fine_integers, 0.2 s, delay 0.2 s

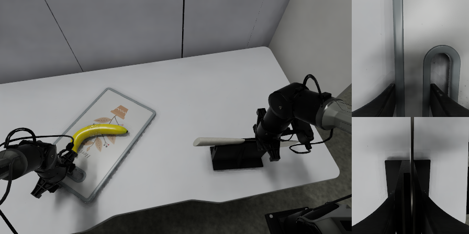R 221 -265 106, -1 -9 -100, -99 12 0, 20. L 248 328 21, 6 13 -99, 76 -65 -4, 39. Camera 14 22 700, 49 -9 -87, -17 -98 0
22105,-26479,10639,20404,-22906,944,2011,24829,32821,2091,-27645,-12685,-1748,3857

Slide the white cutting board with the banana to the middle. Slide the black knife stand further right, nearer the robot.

19096,-32631,11071,15775,-26295,753,44,31972,28616,3171,-29459,-8870,-2433,0
